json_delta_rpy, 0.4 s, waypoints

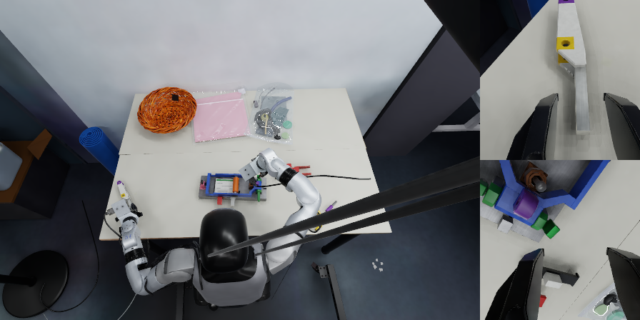R 355 -111 136, 22 14 -97, 82 51 26, 42. L 263 430 46, 78 38 -50, 44 -90 0, 30. Camera -104 -33 1046, 49 -1 -87, -5 -100 -2

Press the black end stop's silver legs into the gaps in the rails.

{"right": {"position": {"x": 14.3, "y": -36.8, "z": -5.7}, "rotation": {"roll": -16.1, "pitch": -10.5, "yaw": 21.4}, "grip": 0.43}, "left": {"grip": 0.38}}
